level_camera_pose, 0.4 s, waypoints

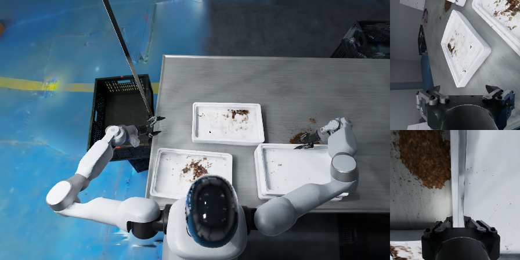R 608 1271 537, -42 91 0, -1 0 -100, 24. L -179 1165 628, 72 50 49, -32 86 -41, 101. Camera 1377, 0 89 45, 100 0 0
R652818384458591500499500400024 L455791407572550549468586459101

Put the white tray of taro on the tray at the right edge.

R654819384458591501498500400000 L455791407572549549469586460101
